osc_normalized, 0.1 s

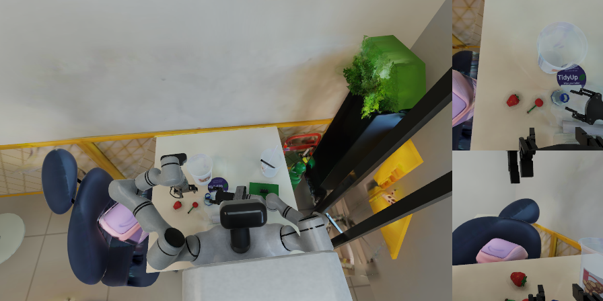R 303 112 117, 32 91 -24, 95 -31 10, 47. L 259 204 290, 15 1 -99, 3 -100 0, 64. Camera -148 41 1277, 52 -3 -85, -9 -100 -2

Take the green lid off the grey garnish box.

[0.003, -0.040, 0.034, -0.149, -0.120, 0.115, -0.13, 0.000, 0.000, 0.000, 0.000, 0.000, 0.000, -1.00]
